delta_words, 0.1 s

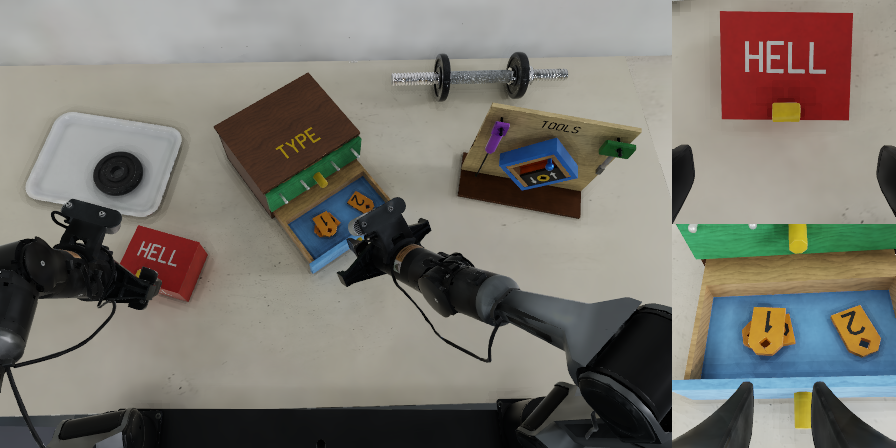R 48 771 294, -45 71 54, 81 8 58, 31. L -313 709 210, 7 97 25, 96 0 -27, 104. Camera 865, 0 92 38, 100 -1 0

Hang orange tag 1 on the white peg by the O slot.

R left 15 up 12 away 13 tipnear 9 cw 1 tipright 4 open 5 L right 0 open 1
